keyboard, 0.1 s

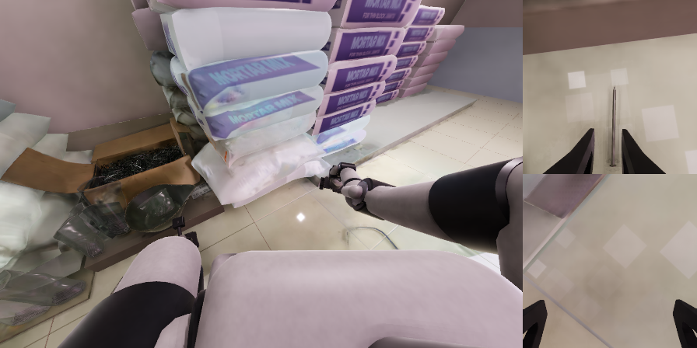R 388 657 526, 11 94 33, 95 0 -30, 89. L -332 685 260, -21 83 52, 93 0 38, 19. Base. Camera 739, 0 71 71, 100 1 0

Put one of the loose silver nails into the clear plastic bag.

R> x1 L> a1 f2 w1
